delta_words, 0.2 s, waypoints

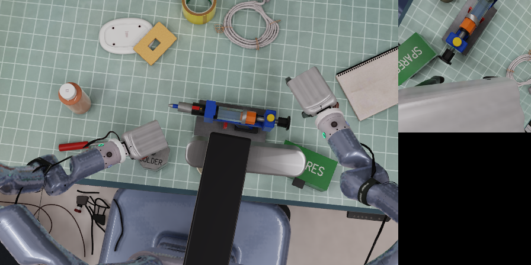R 241 1186 303, -19 98 6, -44 -14 89, 70, tips -14 49 150, -28 132 147, -27 76 81, -46 82 80, -64 89 75. L -126 1313 188, 12 97 -23, 89 0 46, 17, tips 12 76 140, 28 110 138, 26 80 79, 43 82 74, 61 89 69. Camera 1386, 0 98 18, 100 0 0

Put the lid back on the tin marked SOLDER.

R right 0 close 3t500500500i500501500 L left 1 down 8 near 1 tipaway 0 close 17i500500500
